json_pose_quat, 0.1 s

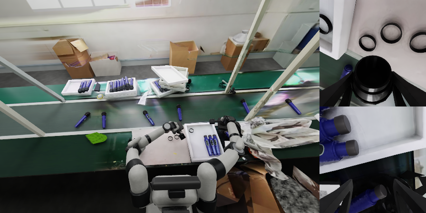R 504 -472 118, 1 0 -100, 97 -22 1, 54. L 508 -99 121, 29 -19 -94, -37 88 -29, 50. Camera -103 46 1193, 64 0 -77, -3 -100 -3
{"right": {"position": [0.504, -0.472, 0.118], "rotation": [0.003, 0.783, 0.623, 0.003], "gripper": 0.054}, "left": {"position": [0.508, -0.099, 0.121], "rotation": [0.124, -0.210, 0.962, -0.124], "gripper": 0.050}}

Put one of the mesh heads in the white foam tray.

{"right": {"position": [0.500, -0.479, 0.114], "rotation": [0.000, 0.783, 0.621, 0.000], "gripper": 0.055}, "left": {"position": [0.503, -0.137, 0.114], "rotation": [0.128, -0.215, 0.957, -0.146], "gripper": 0.037}}
